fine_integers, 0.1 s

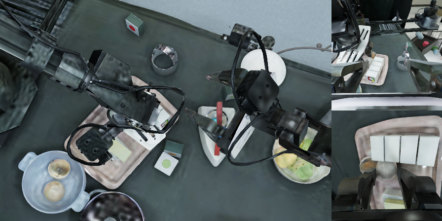R -61 -166 33, -16 -28 -95, 43 84 -33, 35. L -105 -31 157, -21 -92 -34, -98 21 3, 66. Camera 129 -5 770, -29 -11 -95, -35 94 -1
-6114,-16595,3287,-7148,-29304,4868,3457,-10496,-3124,15742,12812,-15552,8693,6624

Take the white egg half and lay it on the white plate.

-6147,-16525,6184,-6564,-29902,2980,2376,-10495,-3117,15727,12835,-15554,8687,6624
